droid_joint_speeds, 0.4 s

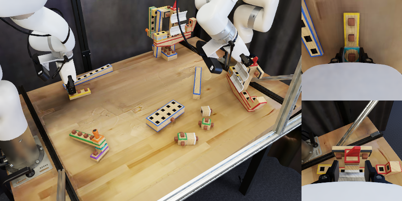R joints 14 3 8 63 23 99 42, -206 -290 211, -17 -69 -70, -91 38 -15, 44. L joints 86 -10 -48 27 -14 34 -121, 226 282 46, 0 1 -100, -99 13 0, 31. Camera -679 499 700, 63 -45 -64, -58 -82 0

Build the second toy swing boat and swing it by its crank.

[0.00, 0.00, 0.00, 0.00, 0.00, 0.00, 0.00, 0.48, 0.01, 0.03, -0.01, -0.01, 0.03, -0.04, -0.02, 1.00]
